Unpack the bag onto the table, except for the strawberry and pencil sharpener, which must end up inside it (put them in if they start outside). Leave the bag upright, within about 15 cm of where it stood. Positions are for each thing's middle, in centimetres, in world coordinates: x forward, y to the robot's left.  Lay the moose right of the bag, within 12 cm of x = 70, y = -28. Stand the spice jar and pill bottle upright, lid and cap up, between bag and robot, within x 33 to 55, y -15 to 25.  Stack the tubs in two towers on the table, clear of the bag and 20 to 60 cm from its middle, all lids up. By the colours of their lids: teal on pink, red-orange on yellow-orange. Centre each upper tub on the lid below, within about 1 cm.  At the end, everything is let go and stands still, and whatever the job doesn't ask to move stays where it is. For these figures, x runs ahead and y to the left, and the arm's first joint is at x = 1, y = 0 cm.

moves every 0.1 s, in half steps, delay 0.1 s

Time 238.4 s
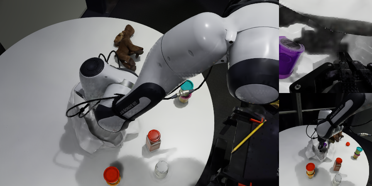C561 R468738352500600497519497402000e555598331

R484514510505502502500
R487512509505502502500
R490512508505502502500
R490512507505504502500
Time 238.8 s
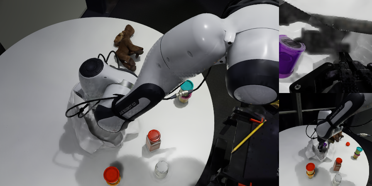C561 R467738353500600498519498402000e555599331

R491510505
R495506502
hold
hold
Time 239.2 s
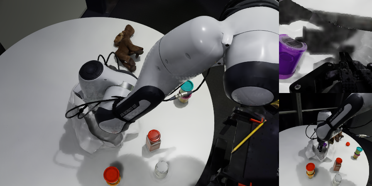C561 R466740354499600500518500402000e554600331

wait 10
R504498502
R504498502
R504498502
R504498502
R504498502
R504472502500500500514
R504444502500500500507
